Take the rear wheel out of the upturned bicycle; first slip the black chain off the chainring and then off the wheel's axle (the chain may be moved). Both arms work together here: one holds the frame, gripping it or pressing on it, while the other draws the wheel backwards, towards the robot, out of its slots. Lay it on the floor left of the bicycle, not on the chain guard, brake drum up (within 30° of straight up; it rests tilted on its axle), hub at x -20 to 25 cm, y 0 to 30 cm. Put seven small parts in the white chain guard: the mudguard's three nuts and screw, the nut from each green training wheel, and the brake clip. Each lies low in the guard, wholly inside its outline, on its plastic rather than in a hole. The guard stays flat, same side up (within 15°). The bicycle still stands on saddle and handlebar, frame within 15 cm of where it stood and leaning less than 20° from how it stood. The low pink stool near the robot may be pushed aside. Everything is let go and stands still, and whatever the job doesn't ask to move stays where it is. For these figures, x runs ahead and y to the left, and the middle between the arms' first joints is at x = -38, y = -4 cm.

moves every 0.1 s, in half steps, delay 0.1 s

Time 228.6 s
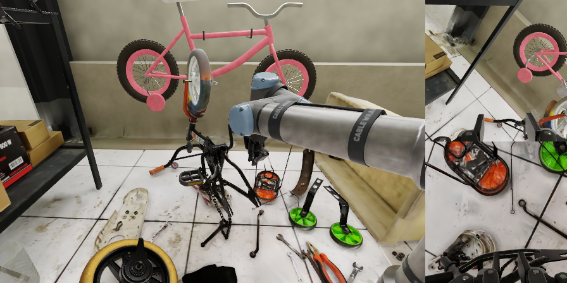C527 R538610427500598520531519407023 L400492384483555582569448550048

R752586560513594508500
R700568541511574506500
R688562527511568506500
R646548513508552503500
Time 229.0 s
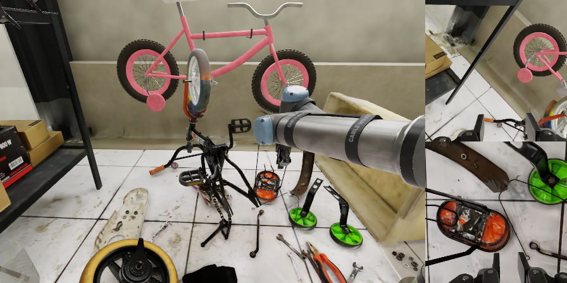C527 R566619435505597524494524403023 L400492384483555582569448550048

R602534508506536503500
R564522503504522503500
R536514501502512500500
R518508500
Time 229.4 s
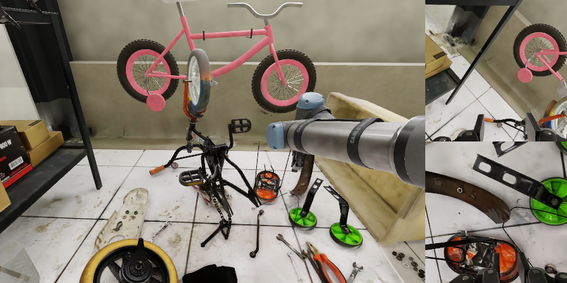C527 R580624437508596526477527406023 L400492384483555582569448550048

R508506499
R504504499
R502504500
hold
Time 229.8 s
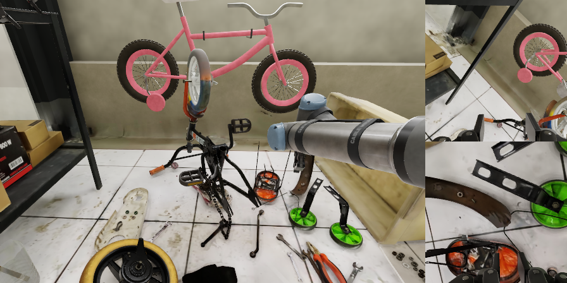C527 R581624437509596526476527407023 L400492384483555582569448550048

hold
R507510511
R520532543500508502500
R543568588502514502500
R571608633504522503500
R599652665504528503500
R585630634504524503500
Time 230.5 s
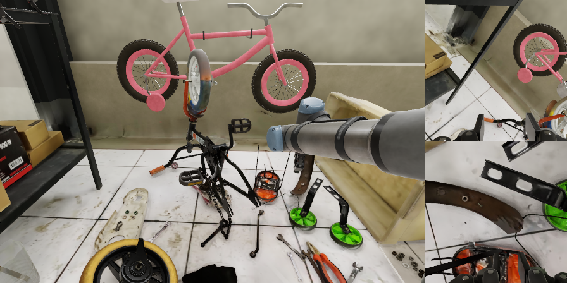C527 R586631446510596526471527408023 L400492384483555582569448550048

R603656637504526503500
R612668626504526503500
R616674614504526503500
R601650590504522503500
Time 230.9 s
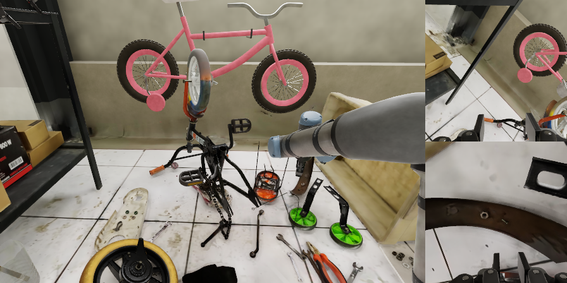C527 R598649463512596526461529413023 L400492384483555582569448550048

R573608560504516503500
R546568534502510500500
R524536517
R511518508
